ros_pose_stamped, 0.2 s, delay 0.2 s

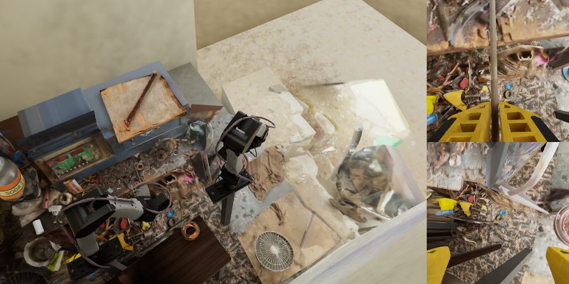R 145 -376 64, 45 53 -71, 27 -84 -46, 94. L 138 42 12, 66 -7 -75, -12 -99 -1, 7. Camera -398 6 1256, 44 -26 -86, -50 -86 0
right_pose: {position: {x: 0.1451, y: -0.3762, z: 0.0641}, orientation: {x: -0.923, y: -0.066, z: -0.264, w: 0.270}}
right_gripper: {position: 0.0938}
left_pose: {position: {x: 0.1378, y: 0.0417, z: 0.0119}, orientation: {x: 0.933, y: -0.058, z: 0.356, w: 0.015}}
left_gripper: {position: 0.0068}

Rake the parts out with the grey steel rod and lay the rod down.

right_pose: {position: {x: 0.1453, y: -0.3764, z: 0.0641}, orientation: {x: -0.923, y: -0.066, z: -0.264, w: 0.270}}
right_gripper: {position: 0.0936}
left_pose: {position: {x: 0.1178, y: 0.0386, z: 0.0016}, orientation: {x: 0.930, y: -0.083, z: 0.357, w: 0.000}}
left_gripper: {position: 0.0000}
